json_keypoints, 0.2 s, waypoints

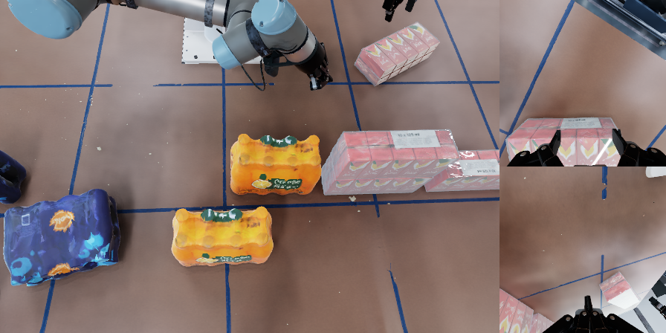R 291 273 124, -12 60 -79, -96 14 25, 0. L 22 553 98, 16 9 -98, -48 88 0, 88. Camera 852 -4 791, -42 7 -90, 6 100 5
{"right": {"points": [305.6, 200.5, 218.6, 301.0, 271.6, 121.5, 281.9, 274.5, 126.6]}, "left": {"points": [3.2, 542.5, 216.0, -4.0, 600.0, 98.0, 48.0, 505.8, 98.0]}}

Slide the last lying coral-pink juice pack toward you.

{"right": {"points": [305.6, 200.4, 218.5, 301.0, 271.6, 121.5, 281.8, 274.4, 126.5]}, "left": {"points": [4.7, 544.8, 170.8, -3.5, 600.8, 52.2, 49.2, 507.2, 53.0]}}
